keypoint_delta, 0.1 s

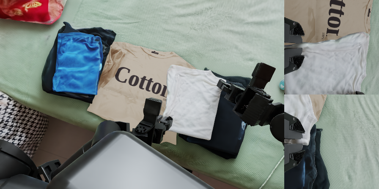R 338 790 218, 2 84 54, 94 17 -31, 9. L 82 792 81, 37 83 41, 91 -26 -31, 10. Camera 935, 0 98 22, 100 0 0

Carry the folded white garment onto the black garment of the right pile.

R554503480514503496496499501 L550502484499500500518496494
